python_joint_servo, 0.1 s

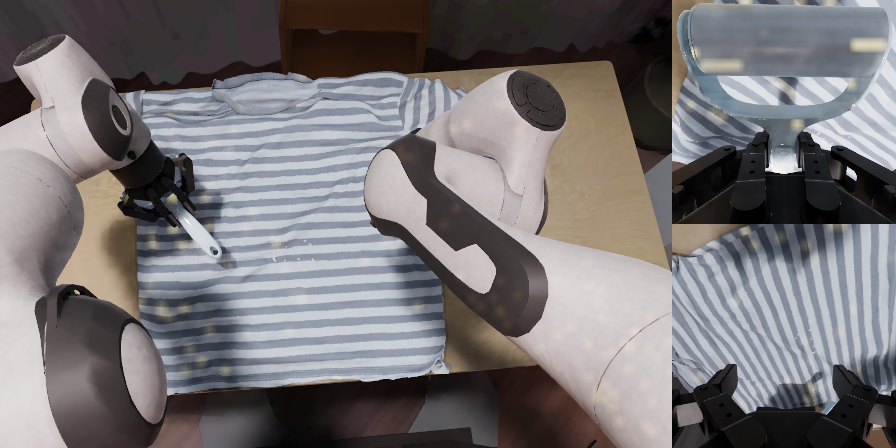R joints 9 -12 4 -146 32 141 54, 458 -59 235, 12 35 -93, -94 34 1, 85. L joints 24 20 -13 -116 -8 113 -66, 498 266 139, -32 -27 -91, 61 -80 2, 21. Camera 152 43 1004, 33 -3 -94, -10 -100 0
right.servo_j([0.151, -0.215, 0.067, -2.540, 0.553, 2.454, 0.944])
right.gripper.move(0.085)
left.servo_j([0.411, 0.344, -0.218, -2.022, -0.144, 1.971, -1.158])
left.gripper.move(0.021)

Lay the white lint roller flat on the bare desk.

right.servo_j([0.131, -0.238, 0.063, -2.575, 0.510, 2.460, 0.947])
left.servo_j([0.450, 0.465, -0.161, -1.853, 0.034, 1.868, -0.910])
left.gripper.move(0.000)
